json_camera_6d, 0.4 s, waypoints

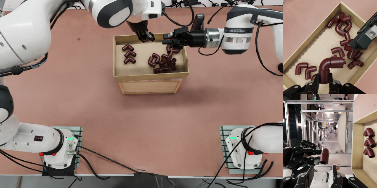R 107 -247 765, -100 1 1, 1 33 94, 40. L 4 -249 759, 14 20 97, 71 66 -23, 22. Camera 1047, -2 -32 -95
{"right": {"position": [0.107, -0.247, 0.765], "rotation": [-0.007, -0.945, 0.328, 0.014, 0.328, 0.945], "gripper": 0.040}, "left": {"position": [0.004, -0.249, 0.759], "rotation": [0.689, -0.723, 0.048, 0.712, 0.663, -0.233], "gripper": 0.022}}

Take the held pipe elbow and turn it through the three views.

{"right": {"position": [0.105, -0.253, 0.761], "rotation": [-0.006, -0.948, 0.319, 0.011, 0.319, 0.948], "gripper": 0.040}, "left": {"position": [0.004, -0.249, 0.757], "rotation": [0.690, -0.722, 0.050, 0.711, 0.664, -0.232], "gripper": 0.000}}
